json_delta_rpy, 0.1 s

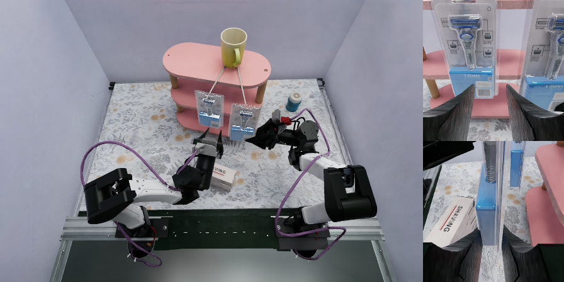R 283 -105 209, 16 99 5, 99 -16 -1, 20. L 266 23 273, 93 -22 30, -23 -97 0, 40. Camera -172 16 949, 51 2 -86, 0 -100 -2

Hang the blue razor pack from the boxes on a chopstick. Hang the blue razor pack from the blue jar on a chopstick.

{"right": {"grip": 0.09}, "left": {"position": {"x": -4.9, "y": -16.8, "z": 0.8}, "rotation": {"roll": 0.2, "pitch": 0.0, "yaw": -1.1}, "grip": 0.44}}
